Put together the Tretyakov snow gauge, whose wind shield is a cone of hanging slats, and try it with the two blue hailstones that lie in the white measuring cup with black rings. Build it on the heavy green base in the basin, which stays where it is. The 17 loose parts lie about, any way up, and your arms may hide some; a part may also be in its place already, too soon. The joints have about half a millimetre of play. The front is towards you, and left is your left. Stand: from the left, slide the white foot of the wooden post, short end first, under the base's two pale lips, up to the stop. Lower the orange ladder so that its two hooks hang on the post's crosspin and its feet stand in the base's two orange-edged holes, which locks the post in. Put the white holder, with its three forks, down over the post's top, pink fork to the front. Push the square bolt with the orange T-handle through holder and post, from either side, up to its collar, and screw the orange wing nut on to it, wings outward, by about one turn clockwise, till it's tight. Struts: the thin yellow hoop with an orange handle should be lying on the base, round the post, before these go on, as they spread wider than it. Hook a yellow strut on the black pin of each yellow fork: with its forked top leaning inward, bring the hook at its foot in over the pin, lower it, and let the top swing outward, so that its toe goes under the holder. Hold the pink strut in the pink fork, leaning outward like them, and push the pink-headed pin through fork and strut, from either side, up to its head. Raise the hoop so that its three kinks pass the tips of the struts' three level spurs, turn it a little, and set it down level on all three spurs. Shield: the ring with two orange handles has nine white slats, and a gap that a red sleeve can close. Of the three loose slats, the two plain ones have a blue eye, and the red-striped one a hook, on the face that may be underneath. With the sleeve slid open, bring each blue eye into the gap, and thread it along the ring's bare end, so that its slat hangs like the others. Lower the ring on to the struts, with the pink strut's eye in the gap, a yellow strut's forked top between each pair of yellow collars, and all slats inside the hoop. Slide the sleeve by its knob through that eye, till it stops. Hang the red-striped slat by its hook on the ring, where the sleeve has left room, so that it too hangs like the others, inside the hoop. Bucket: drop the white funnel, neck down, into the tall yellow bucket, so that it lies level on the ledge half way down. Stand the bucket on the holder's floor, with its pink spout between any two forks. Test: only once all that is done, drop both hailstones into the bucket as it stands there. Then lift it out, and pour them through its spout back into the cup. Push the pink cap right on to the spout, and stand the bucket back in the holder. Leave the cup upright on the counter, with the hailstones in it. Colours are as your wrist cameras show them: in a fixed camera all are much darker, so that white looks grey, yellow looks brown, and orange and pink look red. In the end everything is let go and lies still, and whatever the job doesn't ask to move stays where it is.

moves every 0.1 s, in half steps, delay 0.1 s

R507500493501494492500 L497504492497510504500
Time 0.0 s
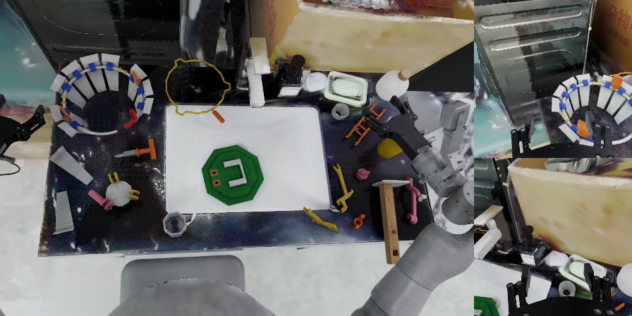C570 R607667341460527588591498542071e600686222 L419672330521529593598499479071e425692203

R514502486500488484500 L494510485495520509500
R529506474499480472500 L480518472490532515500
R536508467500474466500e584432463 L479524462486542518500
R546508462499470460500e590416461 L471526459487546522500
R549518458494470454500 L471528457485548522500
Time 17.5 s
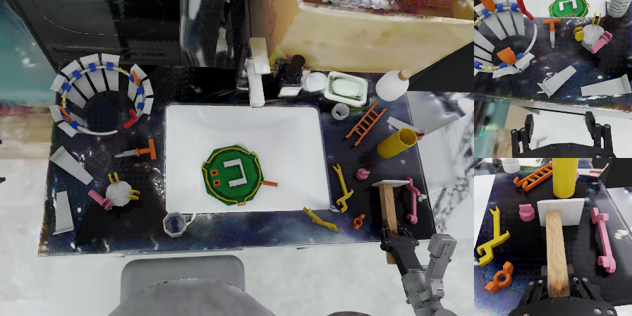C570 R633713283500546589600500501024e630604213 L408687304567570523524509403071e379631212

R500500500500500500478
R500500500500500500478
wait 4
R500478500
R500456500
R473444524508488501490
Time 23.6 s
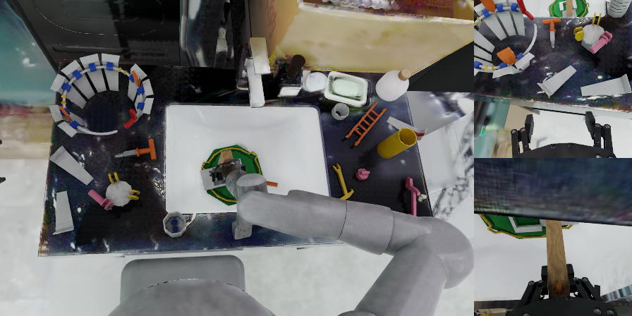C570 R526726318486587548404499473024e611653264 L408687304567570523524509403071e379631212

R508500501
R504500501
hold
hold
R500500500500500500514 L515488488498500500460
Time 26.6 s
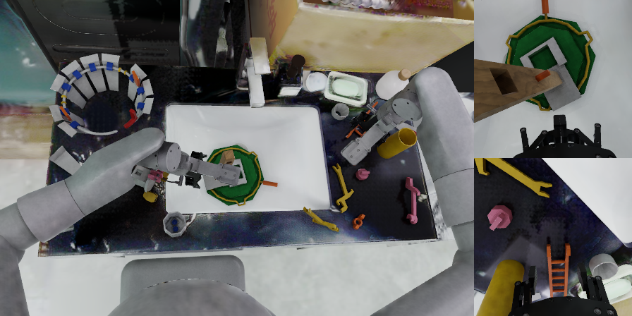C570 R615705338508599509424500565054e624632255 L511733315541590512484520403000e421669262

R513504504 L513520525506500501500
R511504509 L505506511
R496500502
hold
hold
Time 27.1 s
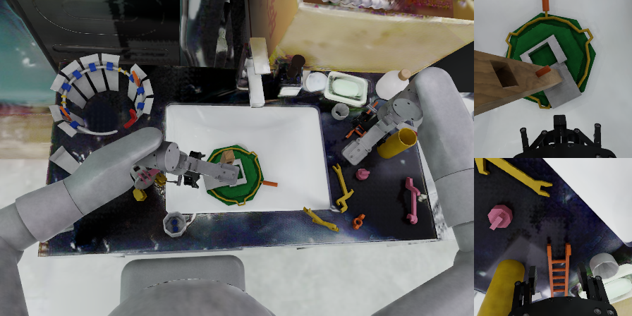C570 R616705339507599508425500566054e624631255 L512734316541590513484521404000e421669262

hold
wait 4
L505498491499498504500
L508498483499496508500
L513496472498494512500
L512498468496490517500
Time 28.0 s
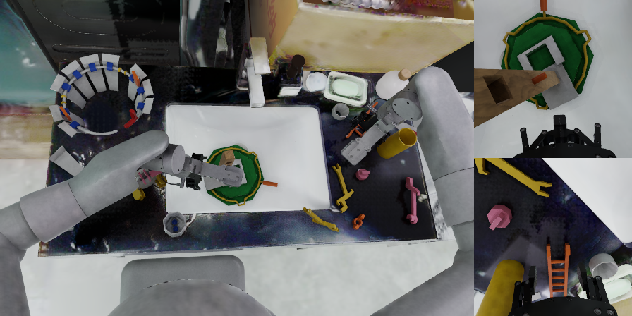C570 R616705339507599508425500566054e624631255 L512734314536592513486520403000e422669263

L515506478504488514500
L517514488509486511500
L516526496513486506500
L519528504515486504500
L513532504514484502500
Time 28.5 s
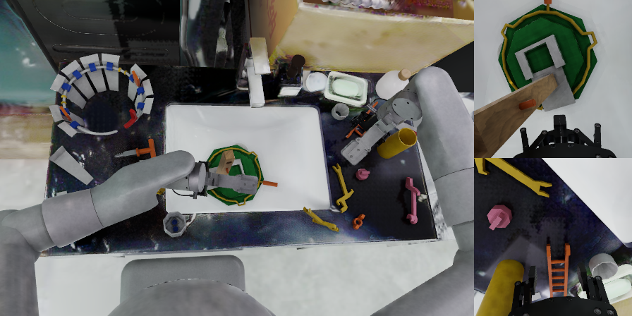C570 R616705339507599508425500566054e624631255 L516737312524594525496526404000e428672264

L515534508514486502500
L511534507508490501500
L509528505e522526479
L505524505502498500500
L506520501
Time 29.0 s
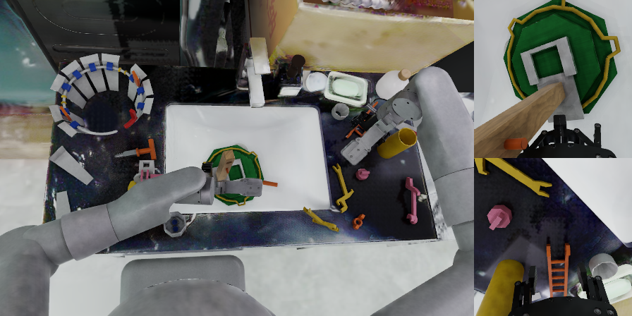C570 R616705339507599508425500566054e624631255 L518745315520591535503536407000e434679259

L502510500
L500508504
L502512504
L502514504
L502514504
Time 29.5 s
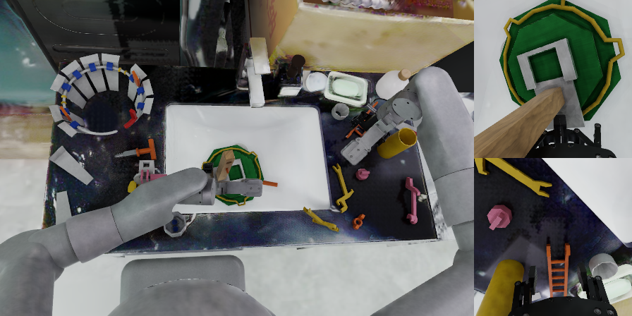C570 R616705339507599508425500566054e624631255 L519748316520591536504536407000e436681257

L502510504e511512489
L502504500e509510489
L501502496
hold
hold
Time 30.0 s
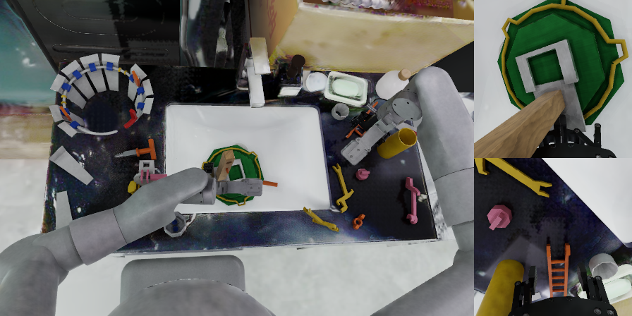C570 R616705339507599508425500566054e624631255 L520749317520591536504536407000e438682256

L504500500
L508500501498498500500
L512500502
L513500504
L513500504
L513500504
L508500503e515508494
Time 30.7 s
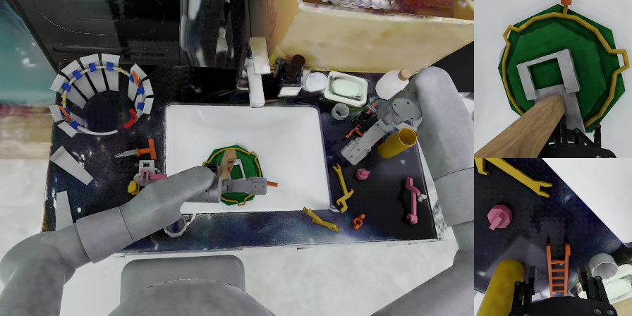C570 R616705339507599508425500566054e624631255 L522750317520592535504535406000e441683257

L508500503e515508492
L512502499498498500500
L514500500
L512500502
L506500501
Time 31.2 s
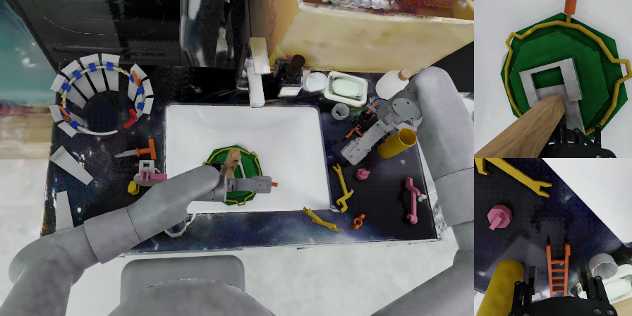C570 R616705339507599508425500566054e624631255 L525750318519592535505535406000e444683256

hold
hold
hold
L504500501
L508500503
L510500503
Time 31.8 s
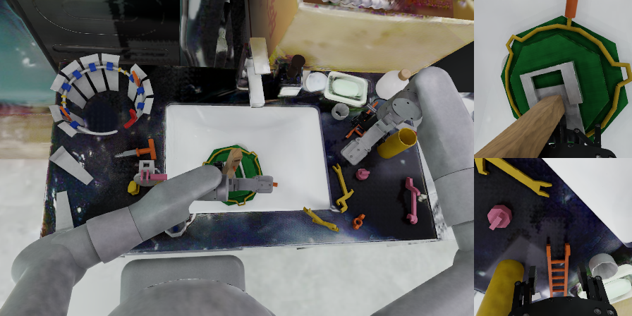C570 R616705339507599508425500566054e624631255 L526750318519592535505535406000e445683257

L510500503
L510500503
L510498503
L510498503
L510500503
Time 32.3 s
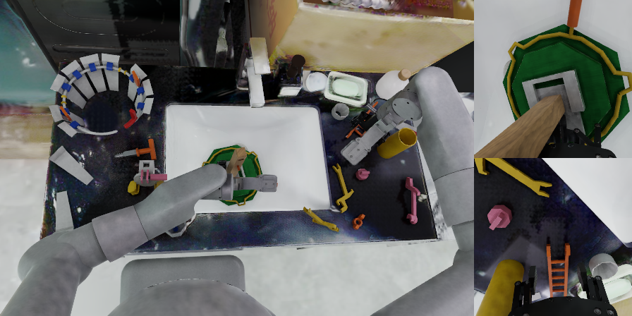C570 R616705339507599508425500566054e624631255 L529750319519592535505535406000e448683257

L510500503e515506494
L510500503e515506492
L510502499
L504502500
hold
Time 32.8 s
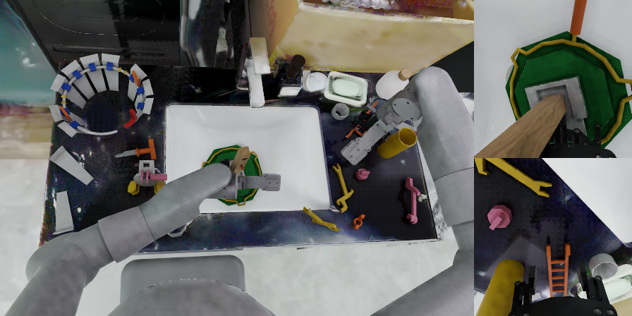C570 R616705339507599508425500566054e624631255 L530750320519592535505535406000e451683257

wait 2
R502518504
R505534509
R505544507
R503542506
R503536506e492494513
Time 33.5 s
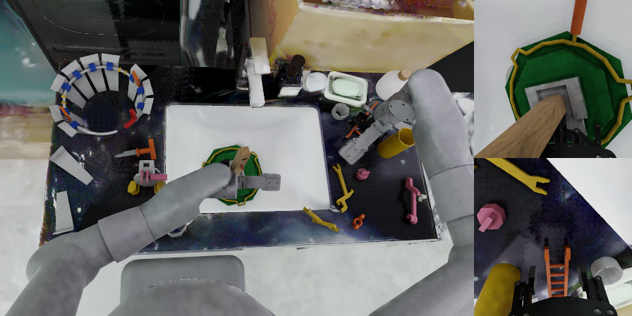C570 R617710341507599509425500566054e623632257 L530750320519592535505535406000e451684257

R502530504498502500500e494490513
R505514507
R501512508
R501514506
R502516502
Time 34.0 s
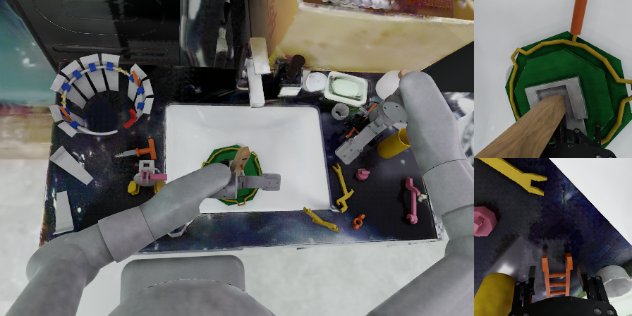C570 R618716342507599508425500567054e621632260 L530750320519592535505535406000e451684257

R502516502
R502518502e497492506
R500512500500500500460e499490504
R500498502502500500460
R500498502502500500460
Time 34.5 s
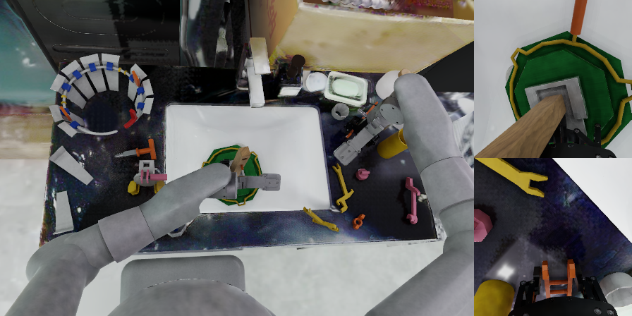C570 R618719343507599508425500566040e620632261 L530750320519592535505535406000e451684257

R502500500500502500465
R500500500500502500465
R502500500500500500465
hold
hold
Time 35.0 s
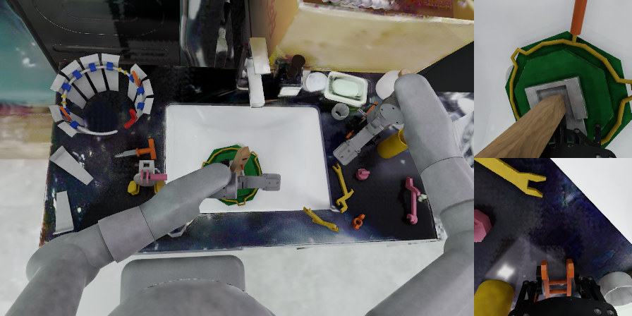C570 R618719343507599508426500567037e621631261 L531750320519592535505535406000e450683257

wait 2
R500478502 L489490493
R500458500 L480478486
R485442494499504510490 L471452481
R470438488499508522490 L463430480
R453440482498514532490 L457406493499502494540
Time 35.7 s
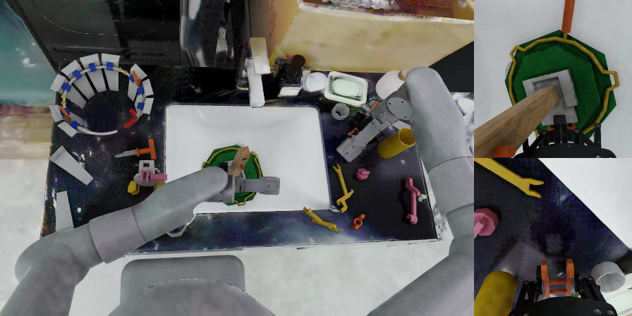C570 R615711341502600506427497568037e622629259 L528742315520592534505534406000e445682257

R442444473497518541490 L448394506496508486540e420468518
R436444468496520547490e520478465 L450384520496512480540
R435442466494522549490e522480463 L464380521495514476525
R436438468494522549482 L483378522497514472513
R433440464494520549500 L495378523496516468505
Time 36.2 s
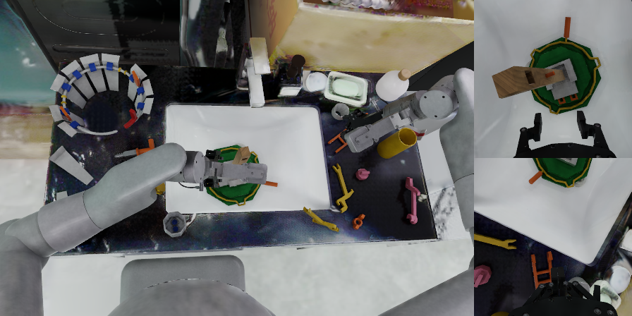C570 R597696334462592505446473580000e626626252 L521714314540588524498528404050e429675262

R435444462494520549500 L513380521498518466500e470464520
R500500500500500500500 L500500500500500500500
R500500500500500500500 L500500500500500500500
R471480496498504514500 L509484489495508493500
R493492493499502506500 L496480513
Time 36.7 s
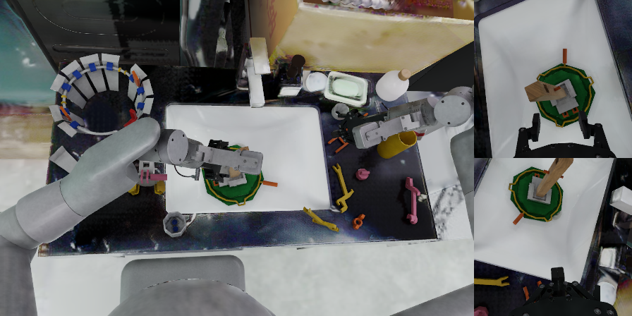C570 R588688330443582507460464585000e629625247 L525700314556582517491525404053e425671264

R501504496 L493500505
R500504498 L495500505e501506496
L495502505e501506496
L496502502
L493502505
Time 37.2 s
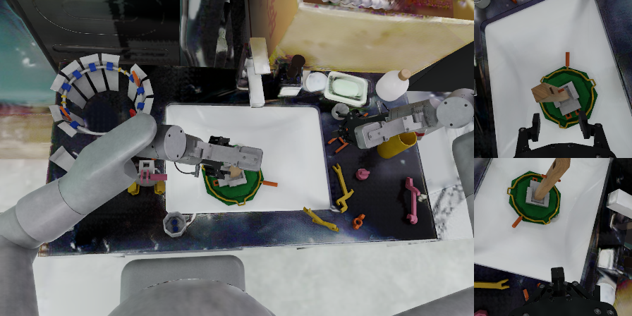C570 R588688330442581508461464585000e629625246 L525698315556581517491526404053e426671264

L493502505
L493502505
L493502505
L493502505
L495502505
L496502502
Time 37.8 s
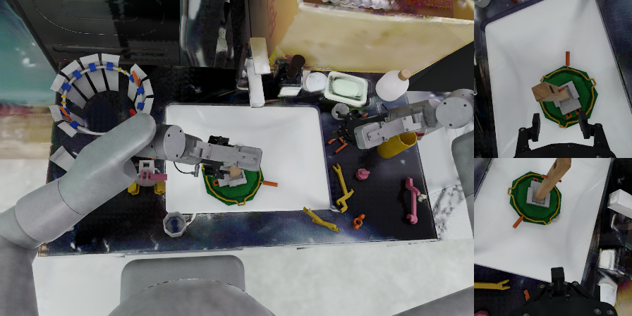C570 R587688330442581507461464585000e629626246 L525698315556581517491526404053e425671263

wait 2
R511506505501500490540
R521514509502498482540
R528520517503494471540
R539528523502494464526
R546532529503494457513
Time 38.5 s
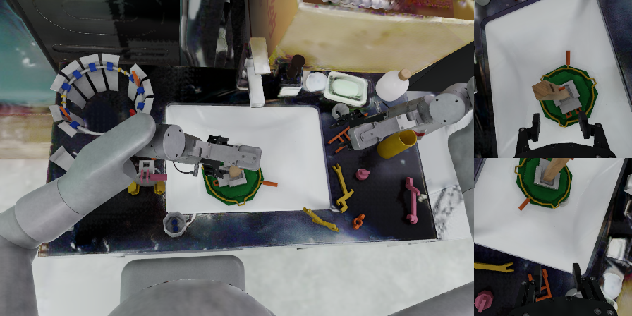C570 R593692332456590507454471584046e628625249 L524699315556581517492526404053e425671263

R550536530502492451505
R548534530502492451500e479482539
R546534531502492453500e477480539
R542526529503492459500
R533526526502492466500
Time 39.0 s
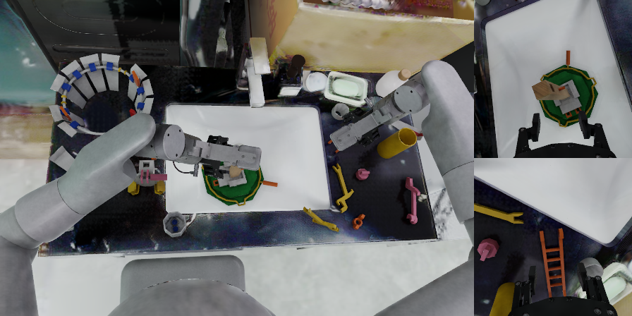C570 R608702339498600506441494580054e624623257 L524699315556581517492526404053e425671263

R520534518502496480500
R505542507
R504530500
R502512498e497492504
Re497488504
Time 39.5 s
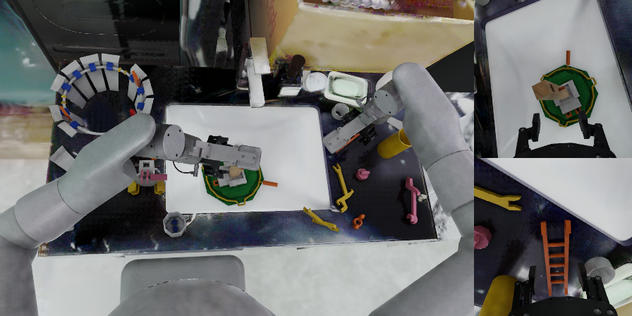C570 R611710341510599507438501579054e621623261 L524699315556581517492526404053e425671263

R501494506
R499494506
hold
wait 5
R502516502
R502528504
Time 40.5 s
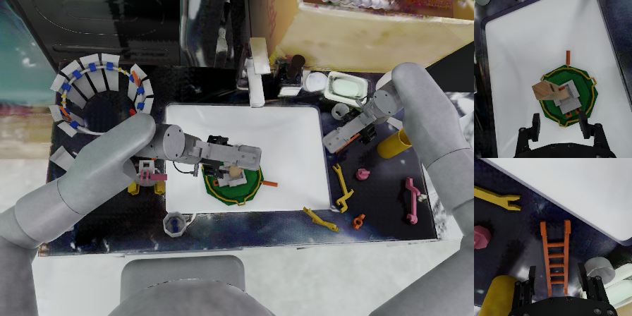C570 R611710342510599507438500579054e620622262 L524699315556581517492526404053e425671263

R504530498
R502526498
R502522500
R502520498
R502518498498500502500e495492507
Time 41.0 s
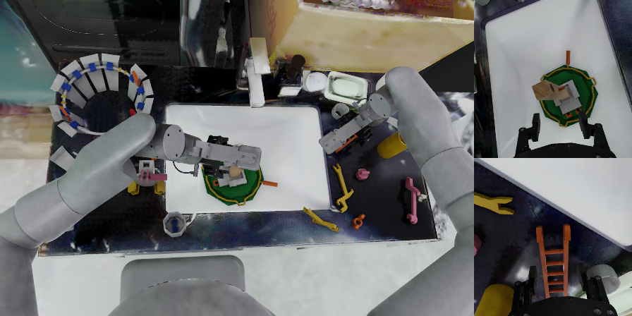C570 R612715343509599508438500579054e619624264 L524699315556581517492526404053e425671263

R504516498e493490507
R506510503
R500510504
R500508500500498500460
R500506496500498500460
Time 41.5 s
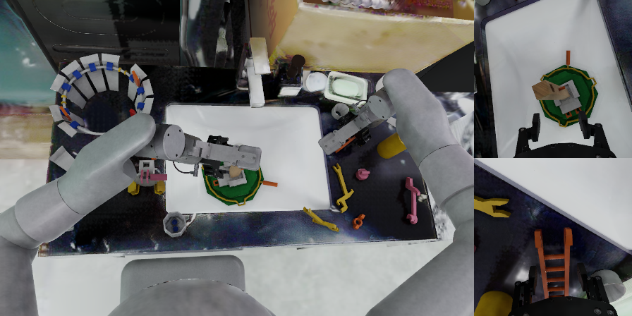C570 R612718344508599508438499579048e618623265 L524699315556581517492526404053e425671263

R501504496500500500460
R501504496500500500465
R500504496498500500465
R500504496498500500465
R501504496
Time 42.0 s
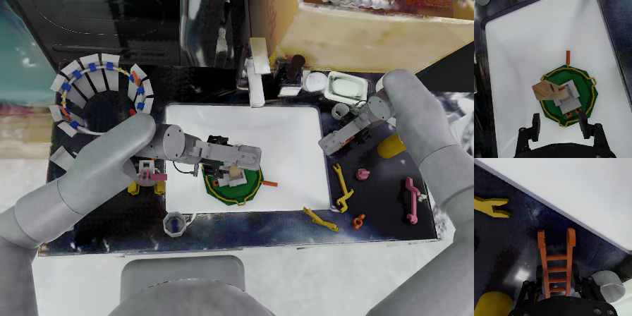C570 R612718344508599508438499579036e618623265 L524699315556581517492526404053e425671263

R501504496
R501504496
R501504496
R501504496
R500504496
R500504496
R500504496
R500504496
R500504496
R500504496
R500504496
R500504496
R500482496 L490484499498500498500
R501460496 L478470501496502497500
R486432488499504510490 L474458505494502497500
R469416476499506522490 L478454505494502497500e468454520
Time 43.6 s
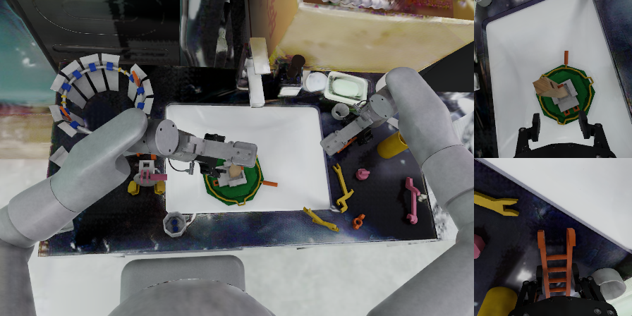C570 R612714341507600505438500579036e619622263 L522695315557581514491523403053e423669264

R447416464495510537490 L481448506493502495500e466446522
R432420458492514547490 L475446511492502497500
R429430460490516550490 L481426508487504494500
R431438462490516550490 L483406510485506492500
R429444464490516550490e514494470 L491394511485506490500e492422535
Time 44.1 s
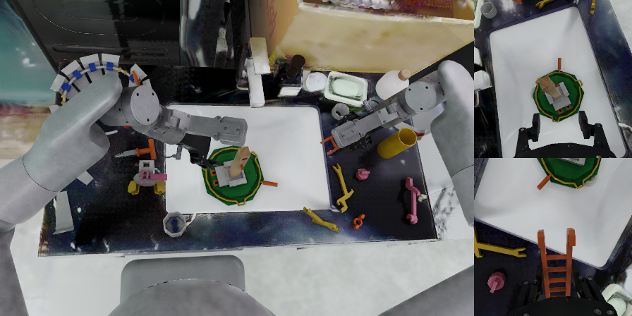C570 R594696330469595497450487586036e625619254 L517679315562579503489512401053e419658269

R429448466490516550490e514492470 L501390512482506488500e491400537
R432452470490514550490 L512414517485506494500
R430456472490514550490 L526438517489504495500
R430464470488516550490 L536482502494504497500
R428468473486516550490 L534518496
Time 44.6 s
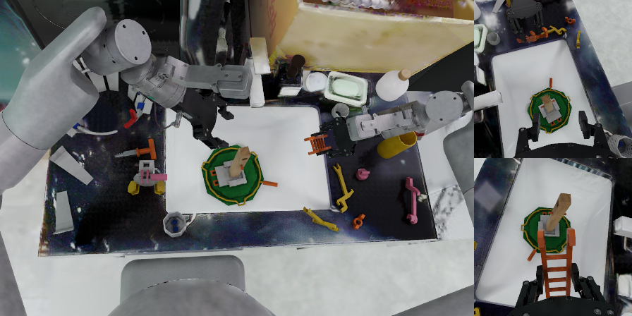C570 R574684322429570495471478593036e628620248 L520659317568573489484499401053e420641277

R428474475486514550490 L521520493e498486502
R426478475488514550490 L507508495e488472499
R427484477486514550490 L495502505
R427486479484514550490
R427494481484514548490
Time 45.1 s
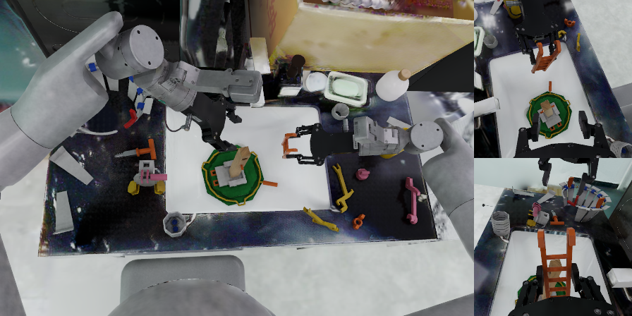C570 R554675317404528501495481598036e629625244 L523661316568573488484499401053e420638278

R425496481486512546490 Le488470499
R432500484487510542490 Le486464500
R438502490489508538490 L495500505
R445508493488508534490
R445510495490508533490e481548529
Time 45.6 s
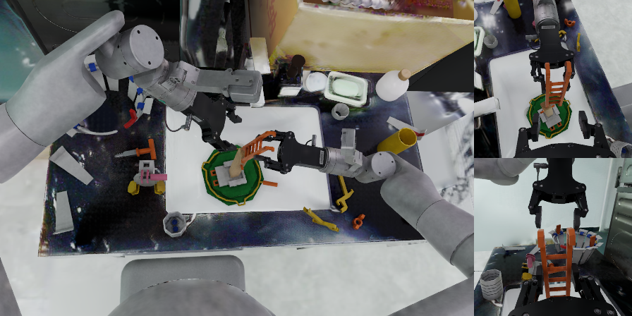C570 R538673315401489511512492599036e627631250 L523661316568573488484499401053e419633278

R454516500491506527490e479554527 Le492478499
R463524507491506521490 Le492474499
R481518506495502511490 L497502504
R490506501
hold
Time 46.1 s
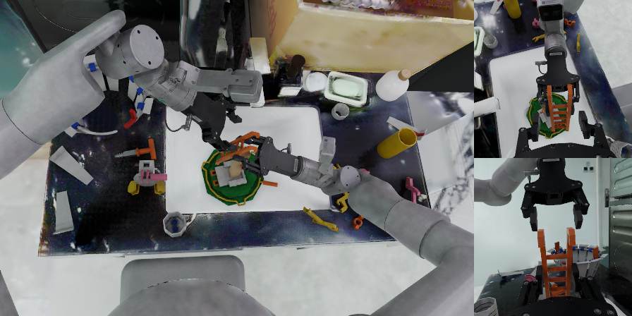C570 R529677315405472517517501599036e622640256 L523661316568573488484499401053e418630278

R500496502
R500496502
R500496502
R500496502
R500496502
R500496502
hold
L510510497
L517516494
L519518490
L515516492
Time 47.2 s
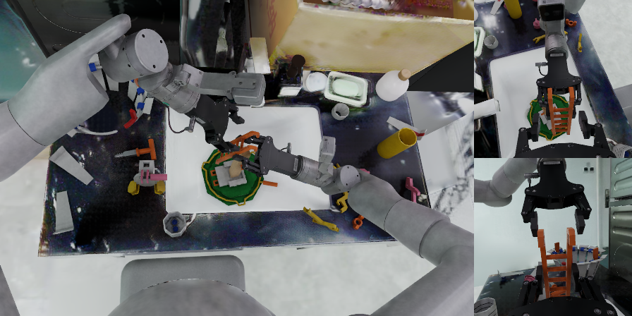C570 R529676315405472517517501599036e622640256 L525663316568573489484499401053e419631278

L513514492
L511514493e500494500
L509510495500500500500e498490500
L506508497
L507508495
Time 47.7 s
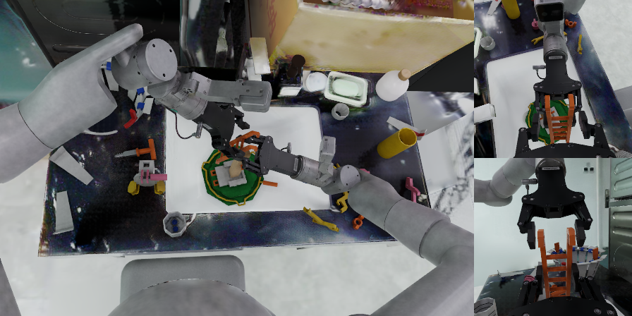C570 R529676315405472517517501599036e622640256 L528666315568573489484499401053e420631278

L509510495
L507508495500500500460
L503504496500500500460
L500502496500500500460
L500500498500500500464
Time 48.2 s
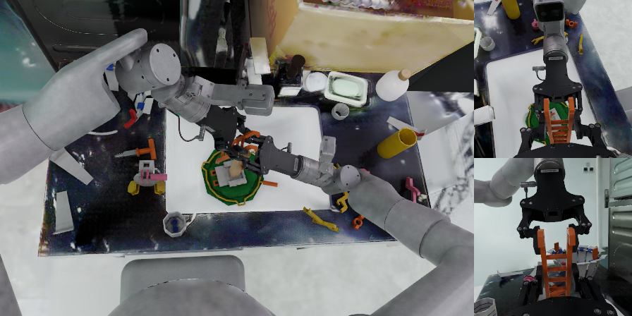C570 R529676315405472517517501599036e622640256 L530667314568573489484500401037e420632279

L500500498500500500464
L500500498500500500464
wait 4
R500500500500500500514
R500500500500500500510
R500500500500500500508
hold
